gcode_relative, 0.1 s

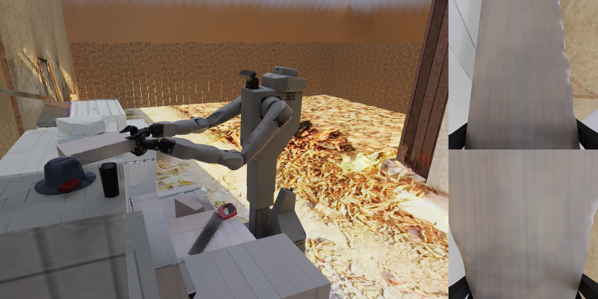R 948 26 665, 95 31 -5, 5 1 100, 73. L 923 142 662, 87 -49 -3, 4 2 100, 73. Base. Camera 994 1768 1193, -34 -87 -34, -93 37 0

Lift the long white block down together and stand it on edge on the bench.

T1 G91 G1 X0.0 Y0.0 Z0.0 A0.0 B0.0 C0.0 S32.4
T2 G91 G1 X-0.5 Y-0.1 Z-0.9 A0.0 B0.0 C0.0 S32.5
